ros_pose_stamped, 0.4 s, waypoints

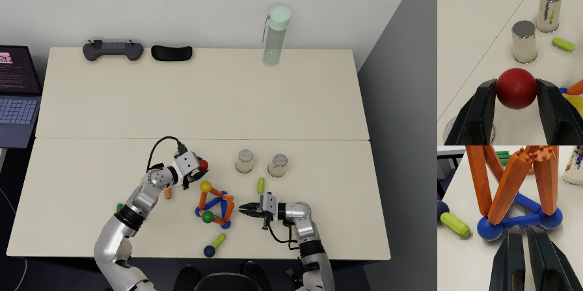R 273 -68 60, 15 96 -25, 99 -16 -1, 6. L 377 44 157, 44 -72 -54, -89 -44 -14, 33. Camera 39 2 1020, 42 -1 -91, -4 -100 -1
right_pose: {position: {x: 0.2729, y: -0.0684, z: 0.0601}, orientation: {x: -0.605, y: -0.509, z: -0.463, w: 0.401}}
right_gripper: {position: 0.0059}
left_pose: {position: {x: 0.3768, y: 0.0439, z: 0.1573}, orientation: {x: 0.726, y: -0.493, z: 0.437, w: 0.197}}
left_gripper: {position: 0.0332}

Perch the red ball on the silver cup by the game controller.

right_pose: {position: {x: 0.2348, y: -0.0371, z: 0.1465}, orientation: {x: -0.705, y: -0.517, z: -0.386, w: 0.295}}
right_gripper: {position: 0.0499}
left_pose: {position: {x: 0.4169, y: 0.1310, z: 0.1274}, orientation: {x: 0.758, y: -0.388, z: 0.473, w: 0.227}}
left_gripper: {position: 0.0002}
